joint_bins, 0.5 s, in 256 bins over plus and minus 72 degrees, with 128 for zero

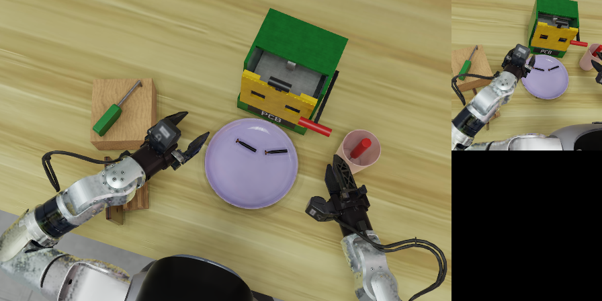R joints -3 -65 24 -21 -24 0 1, 316 -142 164, 84 49 -23, -28 2 -96, 34. L joints -5 59 -6 -43 -68 36 17, 300 116 195, 84 -42 -33, 44 90 -1, 50. Camera 73 -18 978, 25 8 -97, 31 -95 0

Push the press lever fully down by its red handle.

128 128 129 128 128 128 128 104 128 128 128 128 128 128 128 151
